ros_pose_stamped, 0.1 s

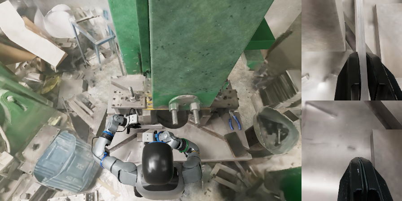R 185 69 39, 0 71 -71, 100 -1 -1, 0. L 288 101 51, -1 -76 -65, -100 0 1, 7. Camera -84 21 1053, 48 1 -88, -3 -100 -2
right_pose: {position: {x: 0.1848, y: 0.0687, z: 0.0394}, orientation: {x: -0.659, y: -0.647, z: -0.270, w: 0.273}}
right_gripper: {position: 0.0000}
left_pose: {position: {x: 0.2878, y: 0.1008, z: 0.0515}, orientation: {x: 0.642, y: -0.642, z: 0.294, w: 0.300}}
left_gripper: {position: 0.0074}

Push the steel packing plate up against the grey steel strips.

right_pose: {position: {x: 0.1860, y: 0.0686, z: 0.0355}, orientation: {x: -0.660, y: -0.647, z: -0.270, w: 0.272}}
left_pose: {position: {x: 0.2902, y: 0.1011, z: 0.0488}, orientation: {x: 0.641, y: -0.643, z: 0.293, w: 0.301}}
left_gripper: {position: 0.0000}
